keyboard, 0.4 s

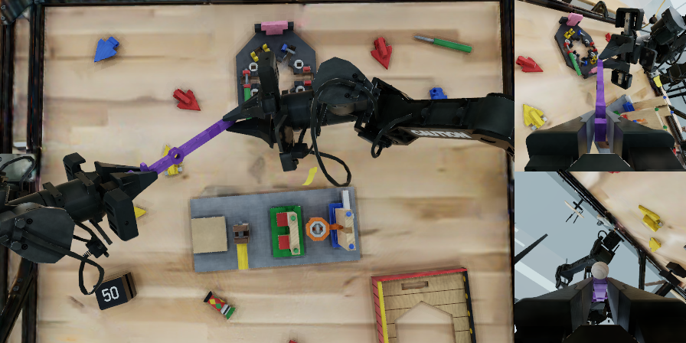R -63 739 117, -98 17 -13, 21 65 -73, 14. L -180 682 32, 76 55 35, 65 -66 -38, 10. Camera 870, -3 100 5, 100 3 0

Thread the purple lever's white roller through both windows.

R> z13 L> x10
